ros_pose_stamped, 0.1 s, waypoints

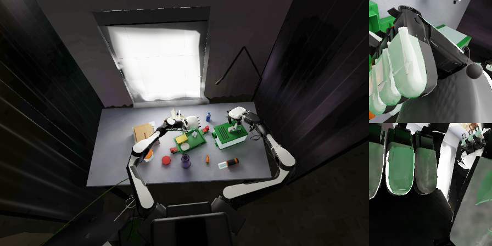R 475 -330 167, -23 65 -72, -96 -26 7, 35, tips 47 101 70, 48 42 73, 23 73 8, 36 71 -7, 49 71 -22. L 534 -53 57, -15 -3 -99, 25 -97 -1, 40, tips 27 -106 77, 27 -38 80, 18 -73 13, 35 -70 1, 50 -70 -13. Camera -133 8 1280, 51 -2 -86, -9 -100 -2
right_pose: {position: {x: 0.4746, y: -0.3302, z: 0.1671}, orientation: {x: -0.729, y: 0.574, z: 0.315, w: 0.199}}
right_gripper: {position: 0.0346}
right_thumb: {thumb_x: 0.0474, thumb_y: 0.1014, thumb_z: 0.0700}
right_index: {index_x: 0.0480, index_y: 0.0418, index_z: 0.0733}
right_middle: {middle_x: 0.0232, middle_y: 0.0727, middle_z: 0.0084}
right_ring: {ring_x: 0.0364, ring_y: 0.0714, ring_z: -0.0072}
right_little: {little_x: 0.0490, little_y: 0.0712, little_z: -0.0216}
left_pose: {position: {x: 0.5339, y: -0.0527, z: 0.0568}, orientation: {x: 0.989, y: 0.126, z: -0.078, w: 0.003}}
left_gripper: {position: 0.0402}
left_thumb: {thumb_x: 0.0267, thumb_y: -0.1061, thumb_z: 0.0768}
left_index: {index_x: 0.0272, index_y: -0.0384, index_z: 0.0802}
left_middle: {middle_x: 0.0177, middle_y: -0.0731, middle_z: 0.0125}
left_ring: {ring_x: 0.0347, ring_y: -0.0701, ring_z: 0.0013}
left_little: {little_x: 0.0505, little_y: -0.0704, little_z: -0.0132}

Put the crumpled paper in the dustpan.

right_pose: {position: {x: 0.4741, y: -0.3309, z: 0.1670}, orientation: {x: -0.730, y: 0.571, z: 0.319, w: 0.198}}
right_gripper: {position: 0.0402}
right_thumb: {thumb_x: 0.0474, thumb_y: 0.1005, thumb_z: 0.0698}
right_index: {index_x: 0.0480, index_y: 0.0430, index_z: 0.0730}
left_pose: {position: {x: 0.5233, y: -0.0670, z: 0.0559}, orientation: {x: 0.990, y: 0.119, z: -0.082, w: 0.005}}
left_gripper: {position: 0.0472}
